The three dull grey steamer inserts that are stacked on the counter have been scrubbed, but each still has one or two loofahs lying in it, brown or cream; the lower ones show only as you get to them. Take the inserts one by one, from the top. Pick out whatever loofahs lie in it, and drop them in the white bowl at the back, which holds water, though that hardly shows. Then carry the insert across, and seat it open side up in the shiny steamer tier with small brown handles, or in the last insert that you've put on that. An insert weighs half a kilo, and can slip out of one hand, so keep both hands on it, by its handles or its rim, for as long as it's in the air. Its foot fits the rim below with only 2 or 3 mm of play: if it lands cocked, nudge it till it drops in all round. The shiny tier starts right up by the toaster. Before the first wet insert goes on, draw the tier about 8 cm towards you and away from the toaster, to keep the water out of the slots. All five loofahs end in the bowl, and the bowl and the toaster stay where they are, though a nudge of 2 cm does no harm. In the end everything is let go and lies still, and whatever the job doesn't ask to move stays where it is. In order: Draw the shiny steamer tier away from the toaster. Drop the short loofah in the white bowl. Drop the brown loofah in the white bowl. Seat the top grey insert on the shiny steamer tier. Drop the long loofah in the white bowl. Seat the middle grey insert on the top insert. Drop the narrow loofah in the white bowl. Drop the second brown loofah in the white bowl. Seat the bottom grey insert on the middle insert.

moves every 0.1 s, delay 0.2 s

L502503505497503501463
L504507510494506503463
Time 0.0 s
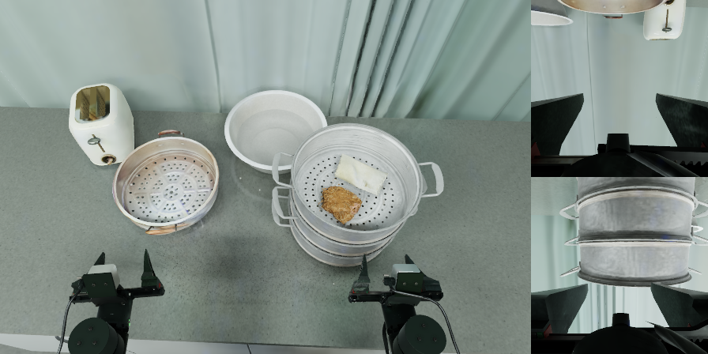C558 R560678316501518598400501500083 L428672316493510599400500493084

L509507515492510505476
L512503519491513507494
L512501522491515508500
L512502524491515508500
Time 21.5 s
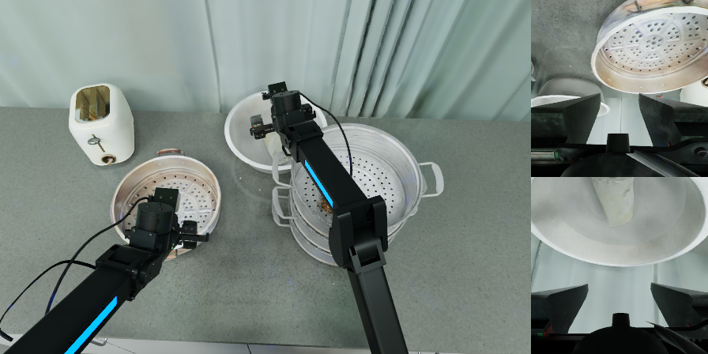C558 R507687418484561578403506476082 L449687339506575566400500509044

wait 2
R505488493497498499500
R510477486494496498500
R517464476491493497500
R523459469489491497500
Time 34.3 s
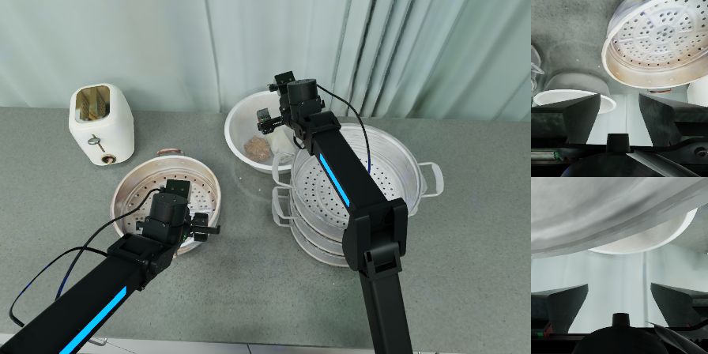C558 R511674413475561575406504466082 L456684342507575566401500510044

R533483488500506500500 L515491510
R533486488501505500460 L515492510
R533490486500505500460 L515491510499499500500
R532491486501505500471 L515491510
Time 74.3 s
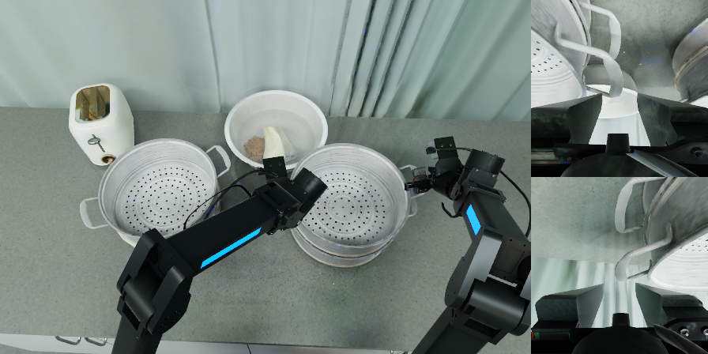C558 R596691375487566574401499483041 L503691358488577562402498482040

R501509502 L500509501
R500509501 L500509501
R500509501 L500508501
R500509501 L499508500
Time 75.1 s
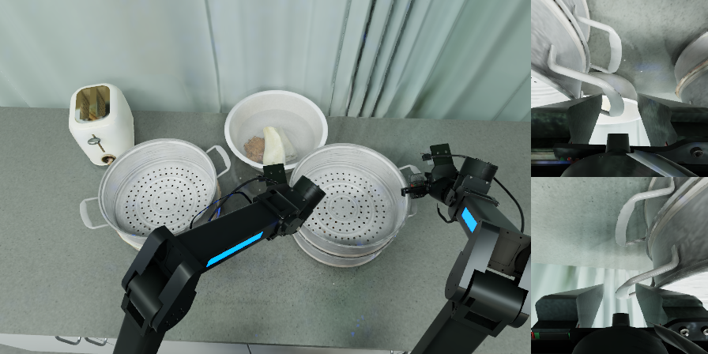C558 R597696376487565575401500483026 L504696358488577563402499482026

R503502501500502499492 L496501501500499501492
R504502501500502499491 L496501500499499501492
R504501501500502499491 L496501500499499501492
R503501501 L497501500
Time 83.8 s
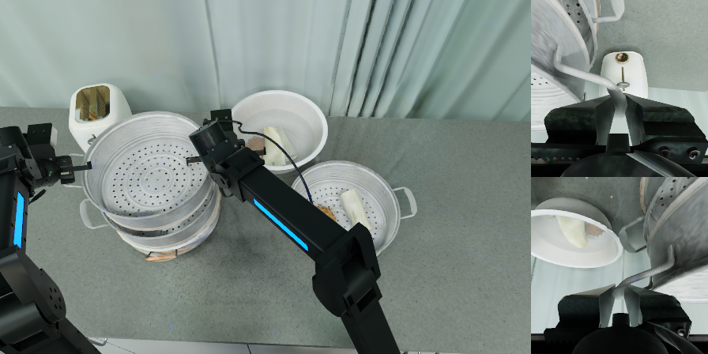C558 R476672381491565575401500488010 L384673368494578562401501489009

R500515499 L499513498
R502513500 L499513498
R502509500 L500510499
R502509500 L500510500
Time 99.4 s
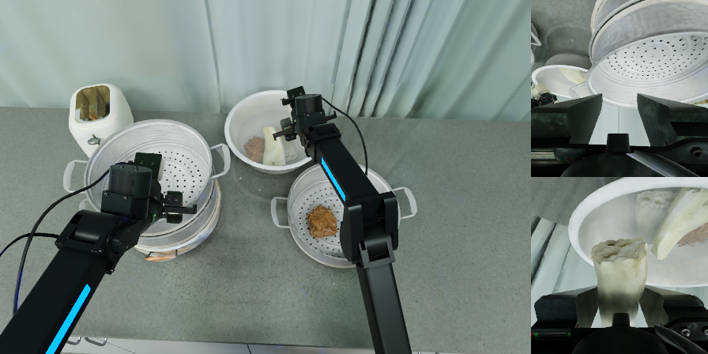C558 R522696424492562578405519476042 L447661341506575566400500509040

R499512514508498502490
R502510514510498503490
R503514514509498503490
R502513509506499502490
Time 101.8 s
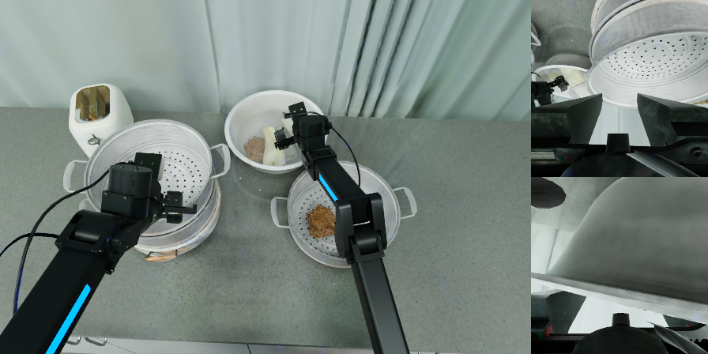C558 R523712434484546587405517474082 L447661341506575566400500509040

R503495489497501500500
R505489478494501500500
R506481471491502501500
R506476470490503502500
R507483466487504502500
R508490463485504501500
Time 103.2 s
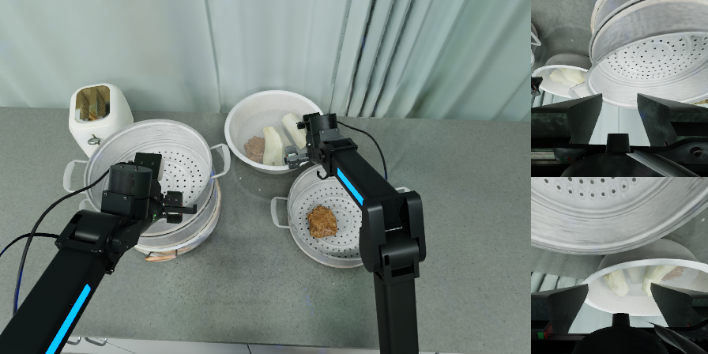C558 R531704396490583555402502480082 L447661341506575565400500509040

R509510459482504500500
R510511460483504501500
R510514460484504501500
R509514462485504500500
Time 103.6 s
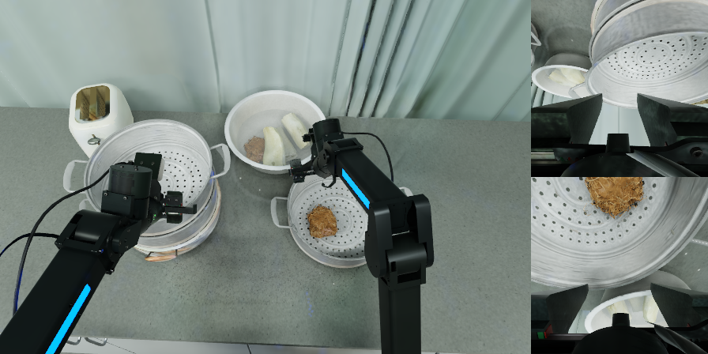C558 R534708382492593537401498485082 L447661341506575565400500509040

R505508475490503500500
R504507478492502500500
R505508478493502501500
R505509477492502501500
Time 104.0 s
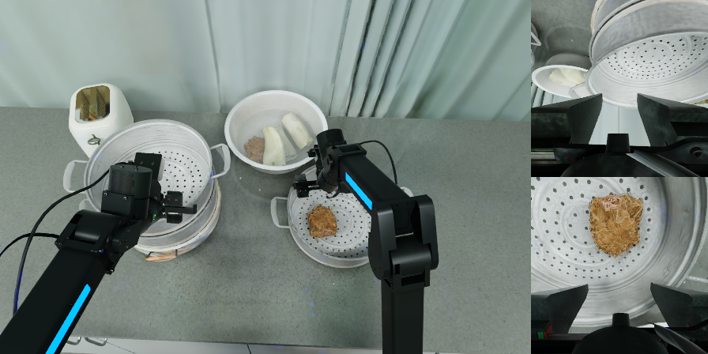C558 R536712372493597525401495488082 L447661341506575565400500509040

R504505484494502500500
R502503487496502500500
R502503487496501500500
R502503487497501500500
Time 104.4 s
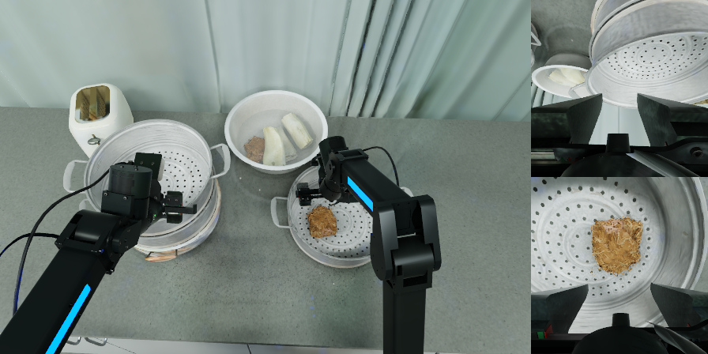C558 R537716367493598518401494491082 L447661341506575565400500509040

R502502489497501500500
R502502490
R502501491497501500500
R502501490497501500500
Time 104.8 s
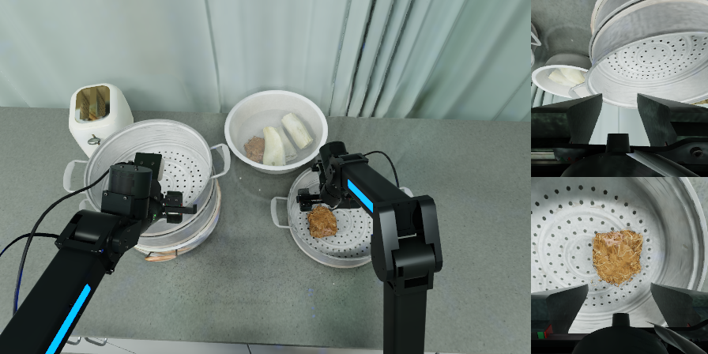C558 R538718363493599515401494491082 L447661341506575565400500509040

R502501491
R502500492
R501498496
R500496498
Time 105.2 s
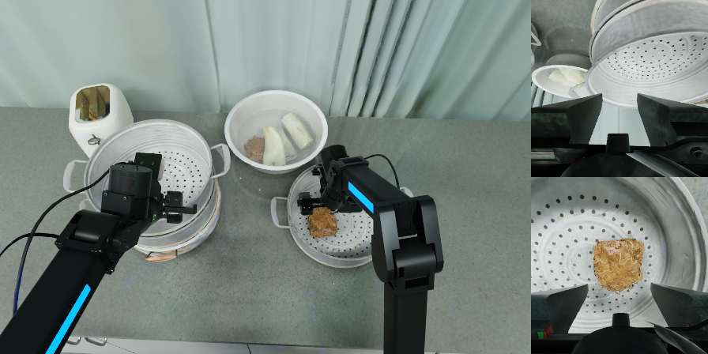C558 R539720361493599513401494492082 L447661341506575565400500509040

R500497497
R500497497
R500497497
R500498497
R500499497
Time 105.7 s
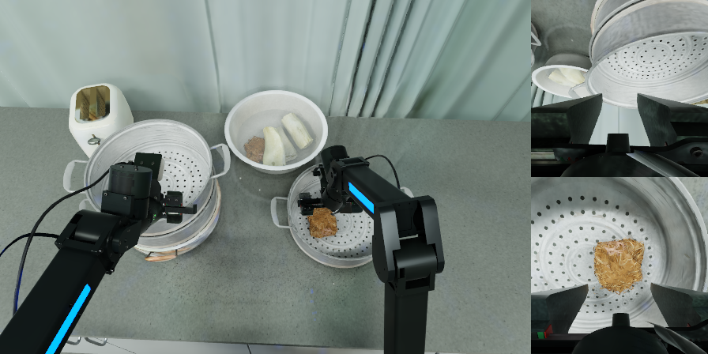C558 R539719361493599513401494492082 L447661341506575565400500509040

R500500498
hold
hold
hold
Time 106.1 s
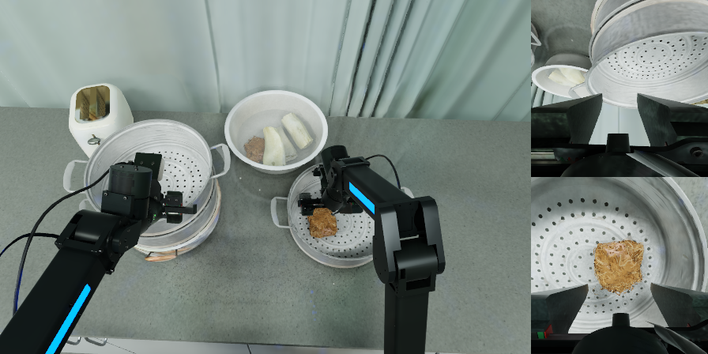C558 R539719360493599513400494492082 L447661341506575565400500509040

R500509500
R500518500
R500524501
R500523501
R500518503
R500512503
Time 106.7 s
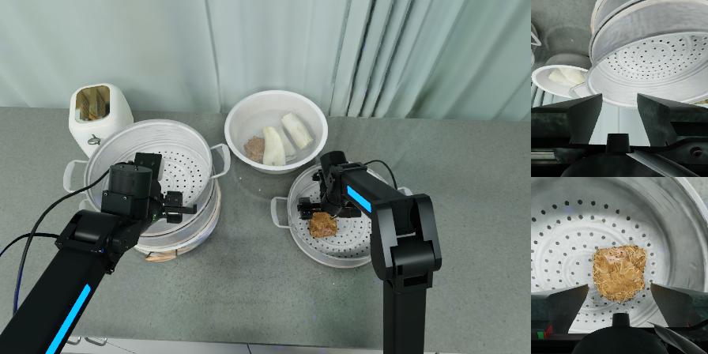C558 R539726360493599512400494492082 L447661341506575565400500509040

R500510502
R500510501
R500511501
R500511501
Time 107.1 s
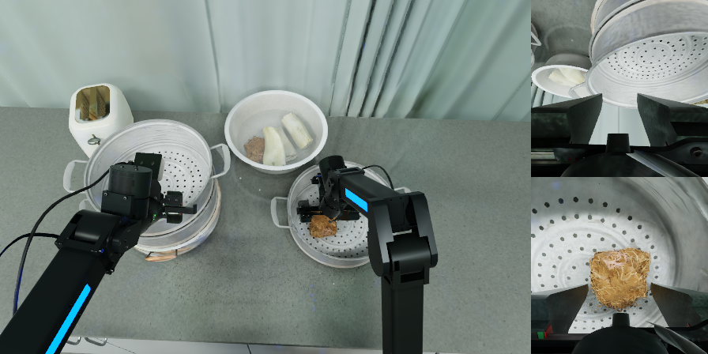C558 R539729360493599513400494492082 L447661341506575565400500509040

R500510501
R500510501
R500508501
R500505500500500500460
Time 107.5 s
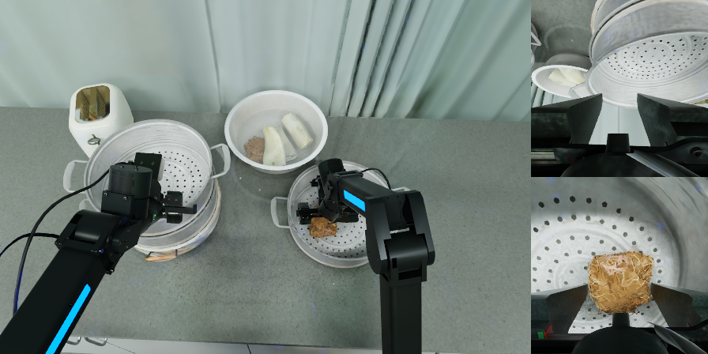C558 R538732360493599513400494492082 L447661341506575565400500509040

R500503500500500500460
R501503501500500500460
R501502501500500500461
R500502501500500500461
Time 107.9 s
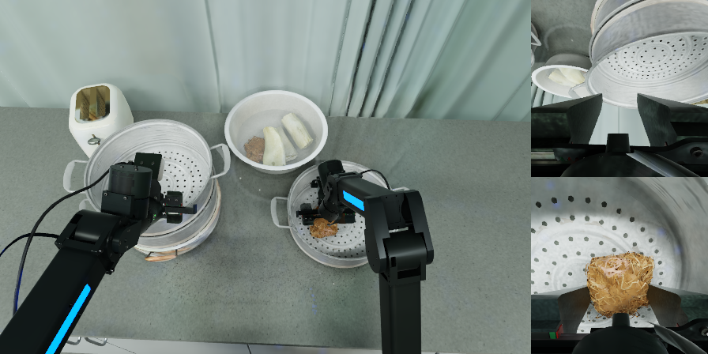C558 R538733360493599512400494492066 L447661341506575565400500509040

R500502501500500500461
hold
hold
hold
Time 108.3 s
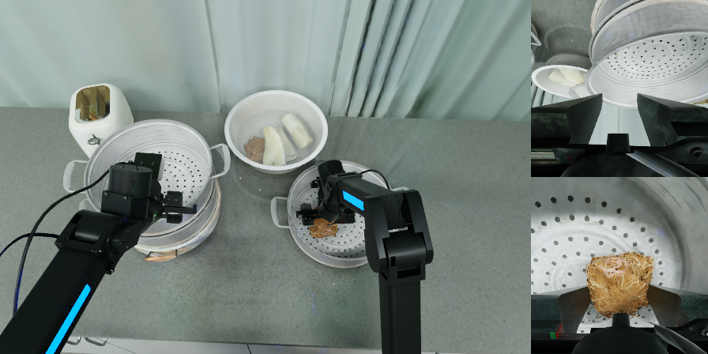C558 R538733360493599512400494492066 L447661341506575565400500509040

hold
R500488505504500501490
R499475510508500502490
R496456519514499504490
R492445526518499505490
R488444531519498504490
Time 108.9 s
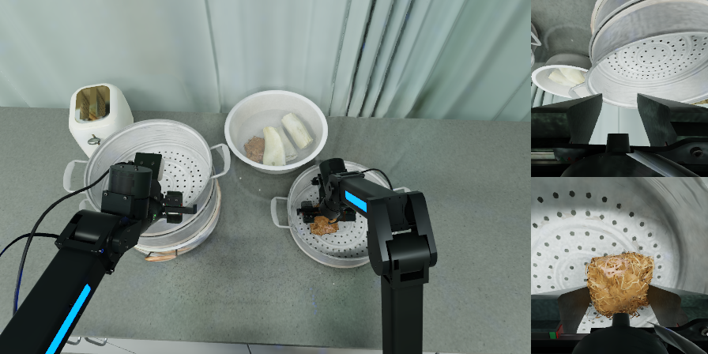C558 R538726364491597521401492492066 L447661341506575565400500509040

R484448533518498504490
R481459531515497503490
R480466529513497502490
R480474528511498501490
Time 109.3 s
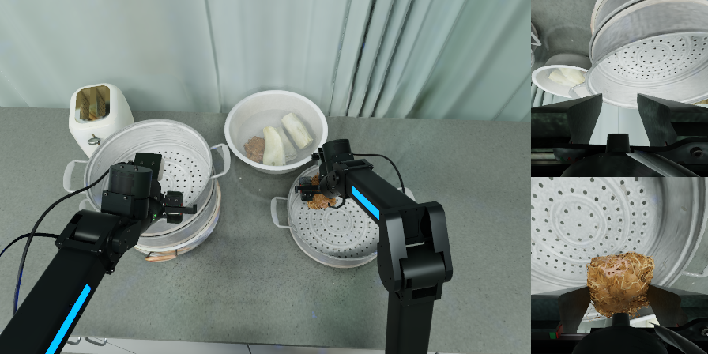C558 R534708376486590542401490488066 L447661341506575565400500509040

R480478528510498501490
R480482528510499500490
R480483528510499500490
R479485529510499500490
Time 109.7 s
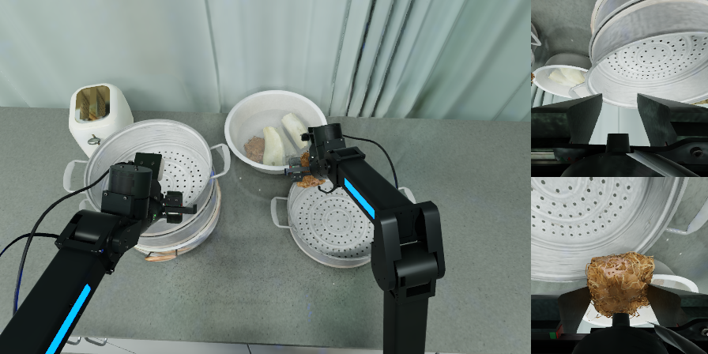C558 R526700387483583552402490484066 L447661341506575565400500509040

R478487529509499500490
R477491529510499500490
R476493529510499501490
R475496529510499501490
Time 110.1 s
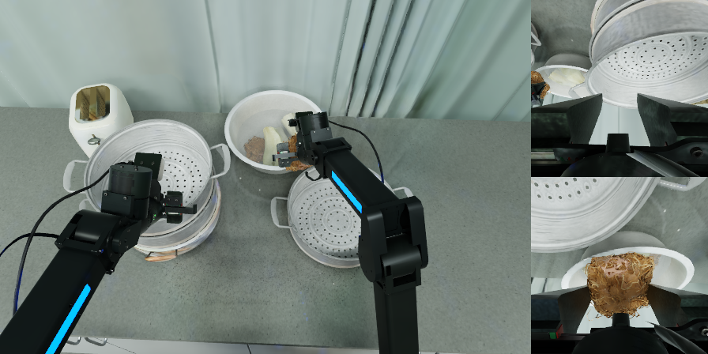C558 R518696398482577561402492481066 L447661341506575565400500509040

R476497529511499501490
R475500528512499501490
R475503528512498501490
R475506527513498501490
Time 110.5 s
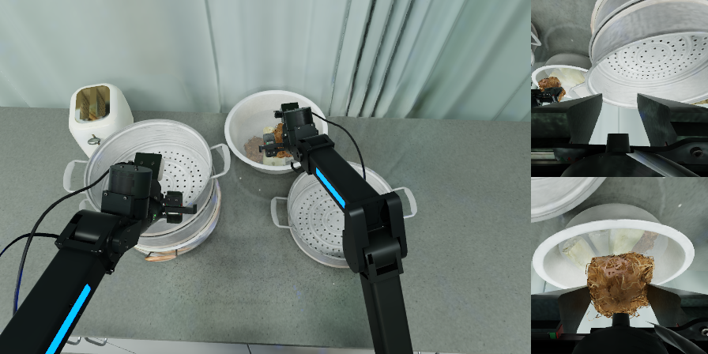C558 R509697408479569570403493478066 L447661341506575565400500509040

R476508525513498501490
R484503516509499501490
R486503514509499501490
R486502515510500501490
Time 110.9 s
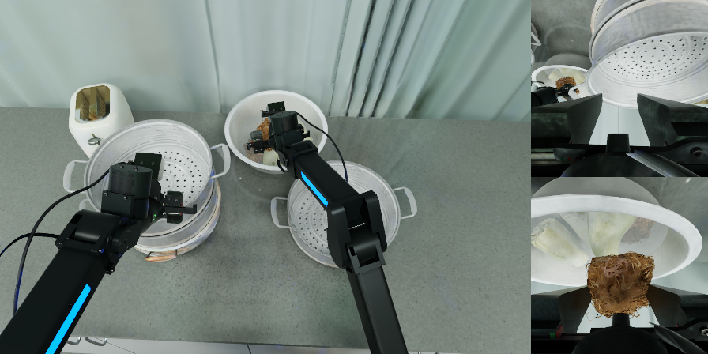C558 R501702416476560577403495474066 L447661341506575565400500509040

R486505515509500501490
R489504509506499500490
R491501507506499500490
R493498508506500500490
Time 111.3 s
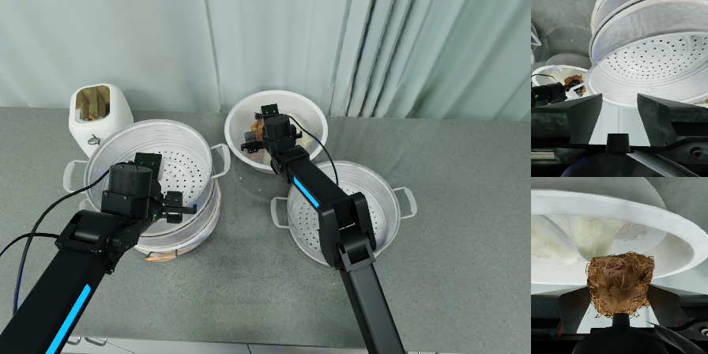C558 R497706421475553581404496473066 L447661341506575565400500509040

R492500508505500501490
R492502506504500500490
R493501505504500500490
R493500505504500500490
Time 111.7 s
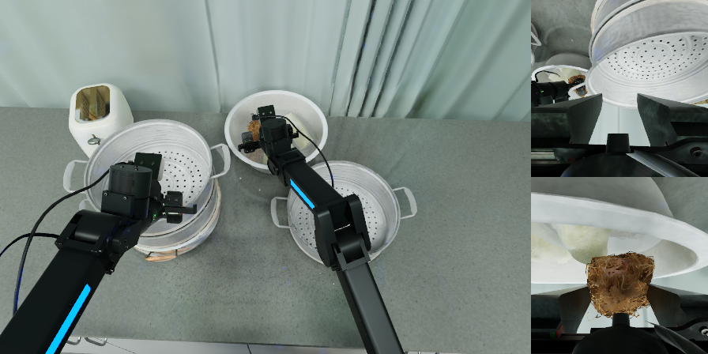C558 R495707423475549583404496473066 L447661341506575565400500509040

R493500505504499500490
R495500504504499500490
R496499503503500500518
R497496502502500500518
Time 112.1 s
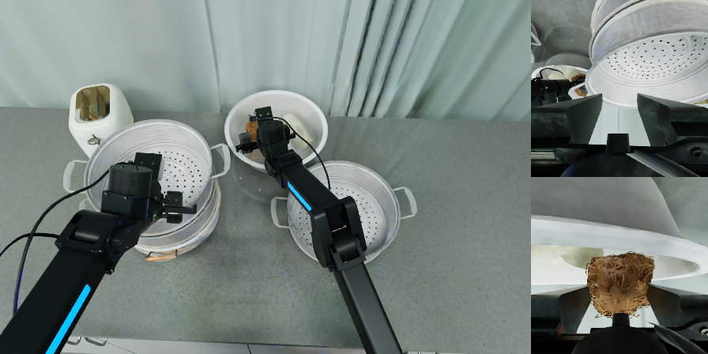C558 R494709425474546585404497472066 L447661341506575565400500509040

R497495501502500500515
R498497500
R498498500
R499498500
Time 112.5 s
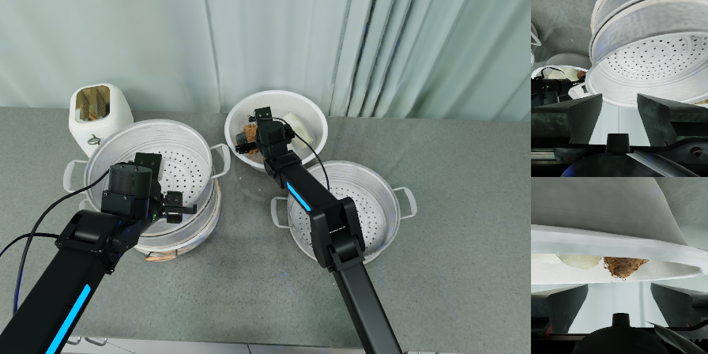C558 R493708425474545585404497472082 L447661341506575565400500509040

R499498500
hold
hold
hold
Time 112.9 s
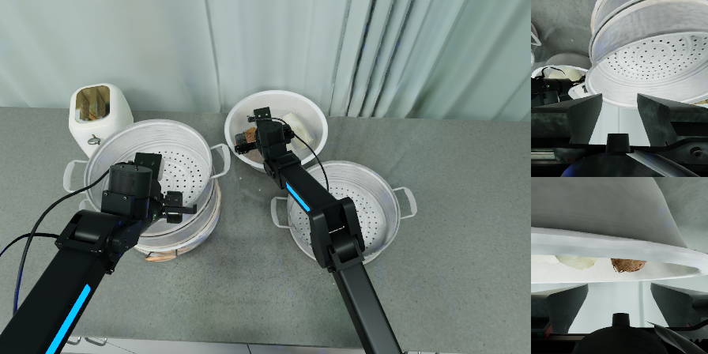C558 R493708425474545586404498472082 L447661341506575565400500509040

hold
R511497495 L507502502
R522496490499501500500 L515505503
R531492489 L519507505500498501500
R535490489501502501500 L519507506501497501500
R535492488 L519507506501496501500
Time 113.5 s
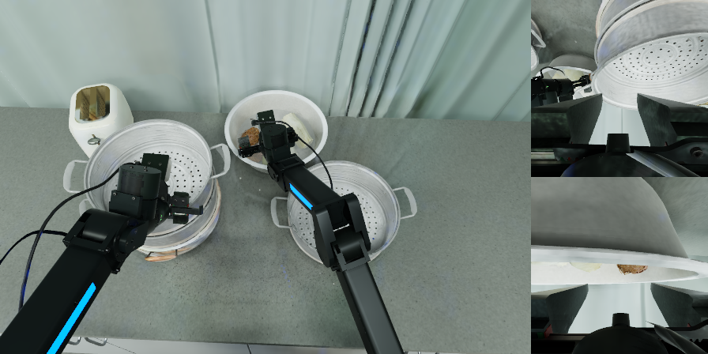C558 R499708421475546585404498473082 L452662341506576565401500510040

R532493486500501500500 L520506506501496500500
R531493486 L520507507500496500500
R533493486500501500500 L520506508501496500500
R533494486501502500500 L519506509501497500500
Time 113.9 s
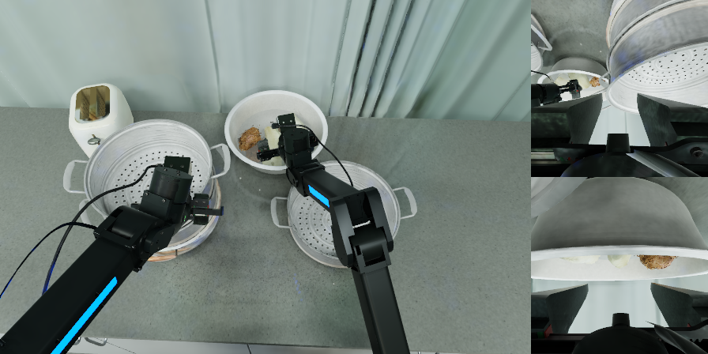C558 R512705415478547586403498476082 L460666342503577564400498507040

R533494485 L519508509501497500500
R532494485500501501460 L518509510501497500500
R533494486500501501460 L518510510502496500500
R533494486500501500471 L517510510502496500500
